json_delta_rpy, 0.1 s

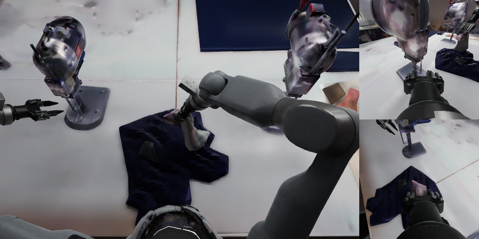R 526 -12 221, 21 37 -90, 87 -49 0, 45. L 581 489 191, 52 -63 -57, -78 -63 0, 49. Camera 5 0 1101, 49 -2 -87, -1 -100 2

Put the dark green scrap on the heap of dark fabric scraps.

{"right": {"position": {"x": 3.2, "y": 9.9, "z": -7.0}, "rotation": {"roll": 0.0, "pitch": -0.2, "yaw": -0.1}, "grip": 0.34}, "left": {"grip": 0.47}}
